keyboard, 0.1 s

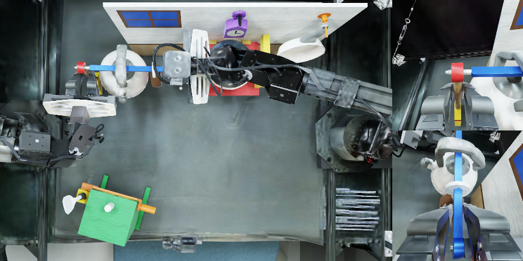R -50 666 156, -75 65 12, 0 -18 98, 13. L -246 689 158, -5 49 87, 99 11 0, 11. Camera 868, 2 100 2, 100 -2 0

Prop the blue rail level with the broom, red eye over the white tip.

R> x13 L> x11
